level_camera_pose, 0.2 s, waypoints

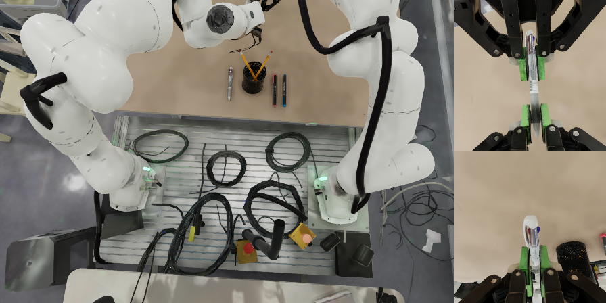R 110 871 737, -23 88 -42, 88 1 -47, 10. L 81 872 683, 29 79 54, 88 0 -47, 10. Camera 983, 0 97 24, 100 0 0
R528718434477588458588501453010 L520718421529579554588500453010

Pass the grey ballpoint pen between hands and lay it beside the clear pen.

R528718434477588459588501453032 L520718421529579554588500453000
